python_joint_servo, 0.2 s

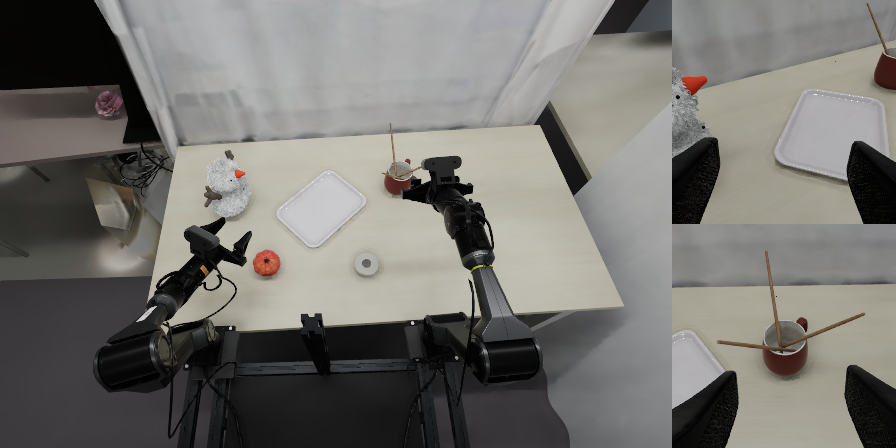R joints 1 60 -51 0 30 -2, 329 -280 305, 83 5 -56, 6 -100 0, 63. L joints 15 65 -7 59 -51 -30, 263 220 203, 85 -47 -24, -49 -87 -3, 78. Camera -187 -41 1041, 48 -1 -88, -4 -100 -1
right.servo_j([0.012, 1.041, -0.888, 0.001, 0.524, -0.036])
right.gripper.move(0.063)
left.servo_j([0.260, 1.130, -0.114, 1.031, -0.885, -0.517])
left.gripper.move(0.078)

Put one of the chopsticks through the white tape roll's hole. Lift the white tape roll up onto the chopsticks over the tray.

right.servo_j([0.010, 1.139, -0.955, 0.032, 0.529, -0.071])
right.gripper.move(0.055)
left.servo_j([0.098, 1.096, -0.077, 0.989, -0.883, -0.471])
left.gripper.move(0.079)
